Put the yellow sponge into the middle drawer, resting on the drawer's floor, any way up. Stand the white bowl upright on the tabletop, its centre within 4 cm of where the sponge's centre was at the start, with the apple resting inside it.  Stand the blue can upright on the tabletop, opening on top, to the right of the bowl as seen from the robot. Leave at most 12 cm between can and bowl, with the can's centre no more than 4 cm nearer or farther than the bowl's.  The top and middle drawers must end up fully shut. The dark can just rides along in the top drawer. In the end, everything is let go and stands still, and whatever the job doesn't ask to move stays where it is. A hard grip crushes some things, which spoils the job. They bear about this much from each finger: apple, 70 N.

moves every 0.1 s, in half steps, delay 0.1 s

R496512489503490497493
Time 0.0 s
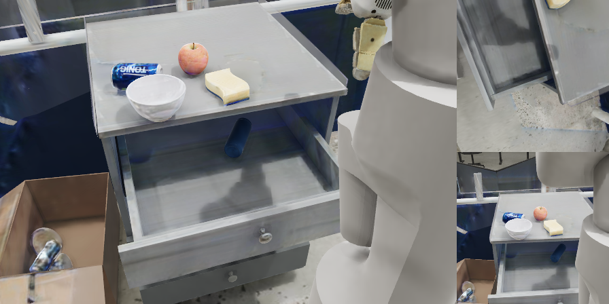C540 R558590432481595526503527404177e596549326

R494526480506480493493
R492540465507468487484
R489550457510458484487
R489556450510454482480
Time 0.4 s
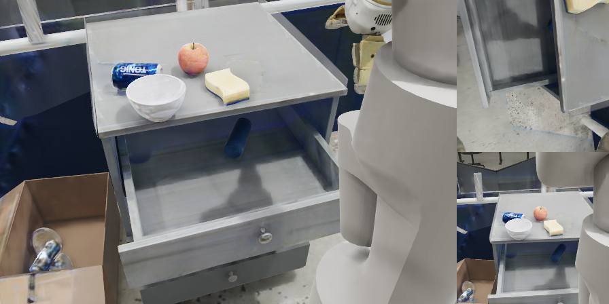C540 R556599426483595527527531409161e596548320

R489556448510454482486
R487558450510454482480
R487558448512454482486
R489558448512454482479
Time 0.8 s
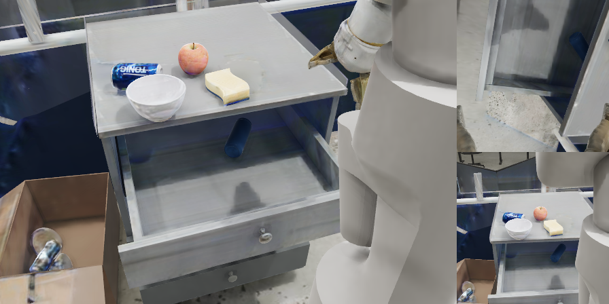C540 R553611417485594529561532428136e596548309

R489556448510456482486
R487556450510454482479
R487556450510454482486
R489558448512454482480
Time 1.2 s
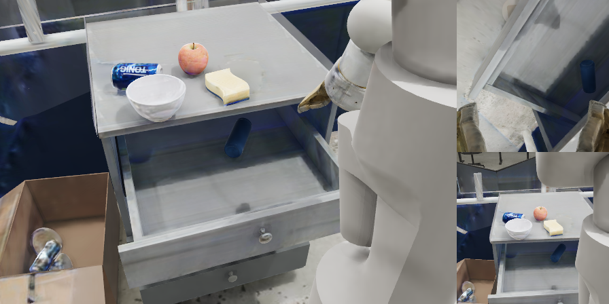C540 R551622409487594532583528452114e595548299

R487558450512454482486
R487558450510454482479
R485558451510452482485
R485560451512452482479
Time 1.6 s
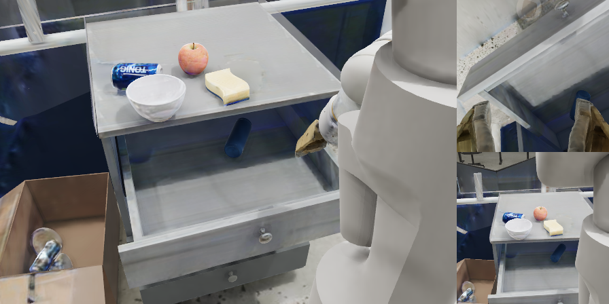C540 R548636398487593535598518490086e595549289

R485560451512454482486
R484574453512454482480
R481586459512452482486
R479604477509466486488
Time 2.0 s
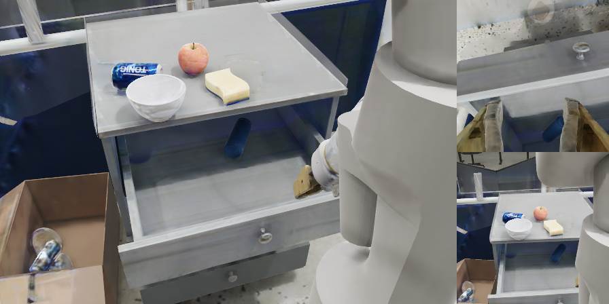C540 R545648390485591539598507520064e595551285

R477616495508480492494
R483604502503488495500
R488582506501494496500
R493544503
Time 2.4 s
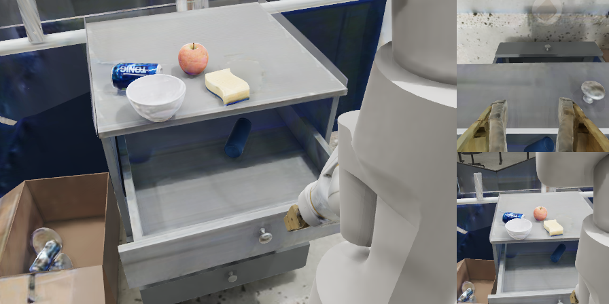C540 R541669391485589543595500532056e593549296

R497518497
hold
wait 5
R496500507
R494500515
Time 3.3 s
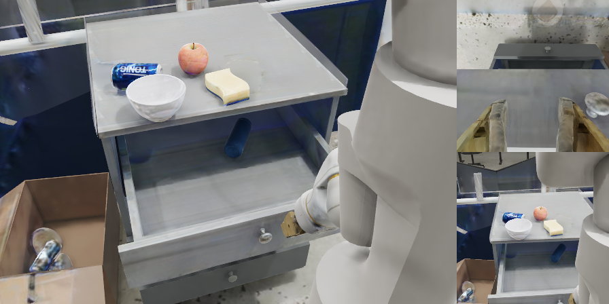C540 R540672391485589543594500534056e592548302

R494500519
R493502521
R491502522
R490500526
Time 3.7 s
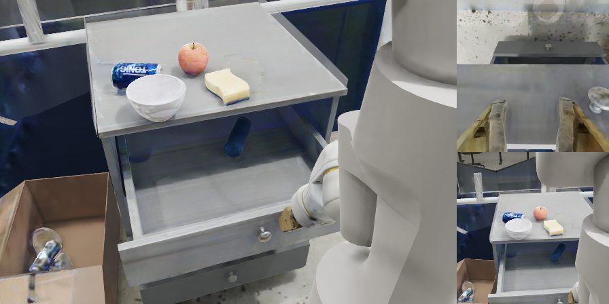C540 R539672395485589543594500534056e593548308

R488500534501500502500
R484500542
R482500551503500503500
R478500561505500503500
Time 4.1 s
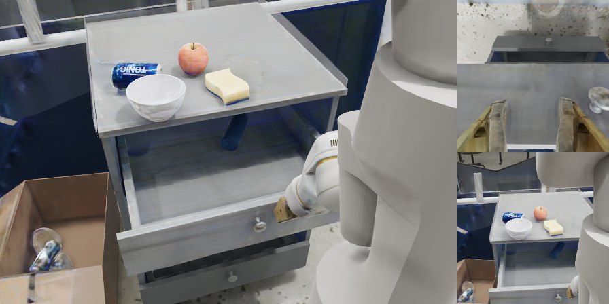C540 R537672402484589544594500534056e592548315

R476500570505500503500
R475500574505500503500
R474500576505500503500
R472502576506500501500
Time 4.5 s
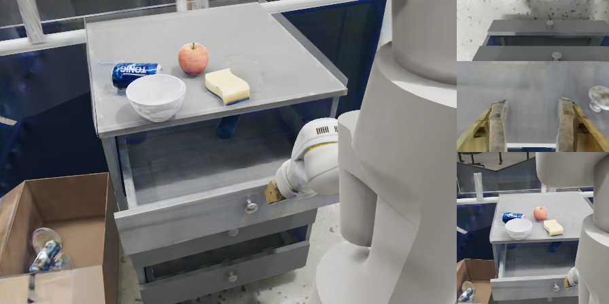C540 R532671418482586548594500534056e590548331

R472502578506502501500
R472502576505500503500
R476502568505500503500
R477502563505500503500
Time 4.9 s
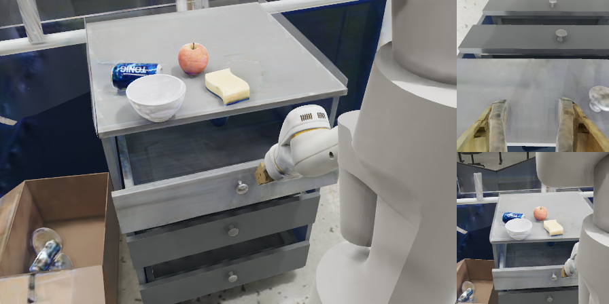C540 R527671432482583552594499534056e587550342

R482502553
R484502543502500500500
R488500534
R489500528501500502500
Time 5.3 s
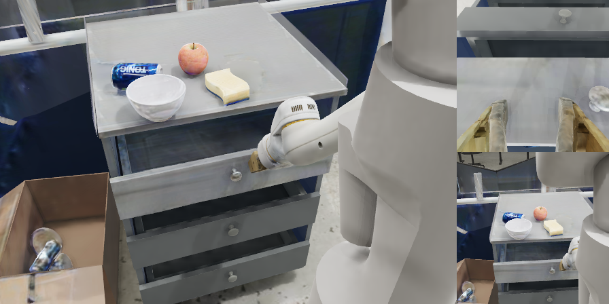C540 R524672443481582554594499534056e585552351

R493500523
R494500519
R495500511
R496498507
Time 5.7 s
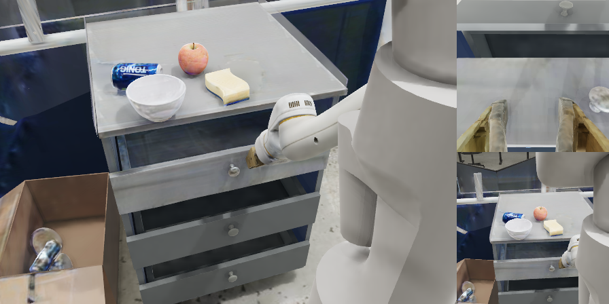C540 R523672445481582554594500534056e584552353

R496496507
R496496507
R496496507
R496496507
R496496507
R496496507
R496496507
R496494507
R496494507
R496494507
R496494507
R497516485
R500538465
R495578443
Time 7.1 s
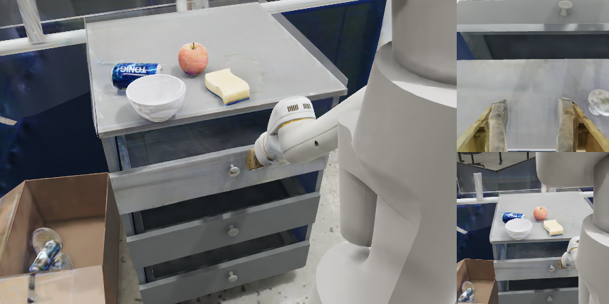C540 R523674444480581555594501533056e583553355

R490606438499496498500
R472626451497492497500
R462632469497492497500
R455638473496492499500
